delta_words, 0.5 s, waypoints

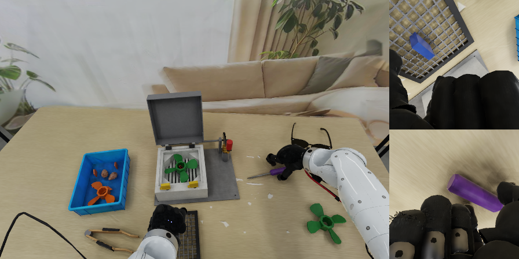R 278 701 424, -31 94 -10, 15 -6 -99, 39, tips -23 -105 223, -16 -165 199, -1 -115 125, 6 -114 112, 16 -123 109. L -102 652 202, 8 100 1, -6 0 100, 54, tips -24 109 210, -6 176 200, 0 121 121, 2 119 99, 18 123 95. Camera 721, -4 74 68, 100 5 0

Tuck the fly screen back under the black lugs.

R left 2 up 45 open 3t500500500i500500500r500500500 L right 0 close 1t500500500i500500500m500500500
